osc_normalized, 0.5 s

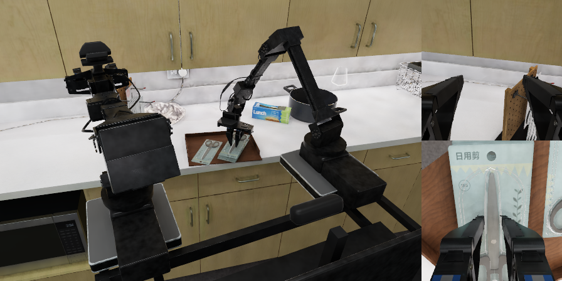R 407 -194 39, -1 7 -100, 71 71 4, 19. L 294 312 466, 100 7 5, 7 -100 -1, 65. Camera -591 313 747, 79 -32 -53, -37 -93 0

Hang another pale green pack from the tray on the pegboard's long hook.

[0.004, 0.000, 0.005, 0.000, 0.000, 0.000, 0.61, 0.000, 0.000, 0.000, 0.000, 0.000, 0.000, -1.00]
